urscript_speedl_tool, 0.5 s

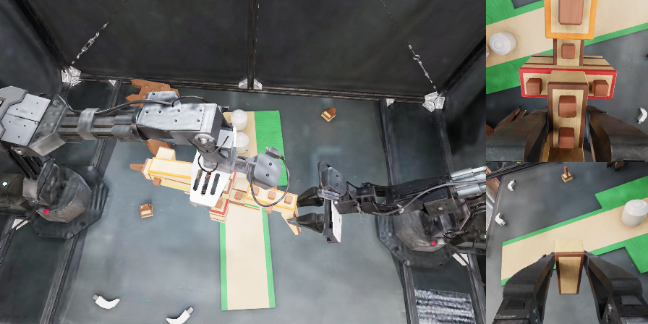R 123 728 225, -87 49 5, 17 22 96, 31. L -54 595 242, -5 100 2, -22 1 -98, 31. Camera 867, 1 90 44, 100 -1 0

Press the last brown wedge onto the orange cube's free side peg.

speedl(in_tool([0.053, -0.106, 0.011, -0.08, 0.65, -0.20]), a=5) # right
rq_move(255) # right
speedl(in_tool([0.042, -0.037, 0.010, -0.02, 0.00, -0.73]), a=5) # left
rq_move(255) # left
